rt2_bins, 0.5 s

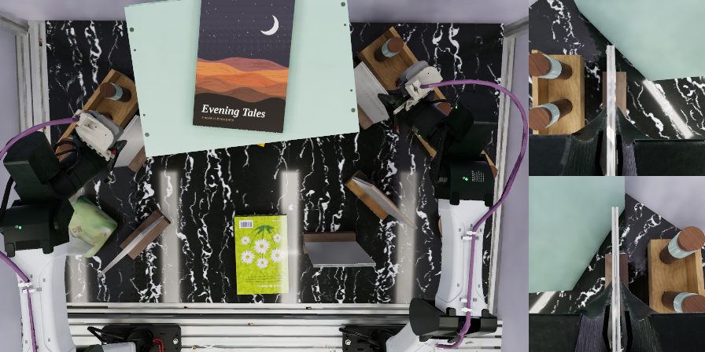R 602 -239 185, 64 56 -53, 63 -77 -6, 7. L 504 283 200, 56 -47 -68, -62 -78 3, 6. Camera 516 4 1006, -10 -1 -100, 1 -100 1

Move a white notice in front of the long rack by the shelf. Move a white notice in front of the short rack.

0 128 128 127 128 128 127 255 128 126 128 128 128 127 255
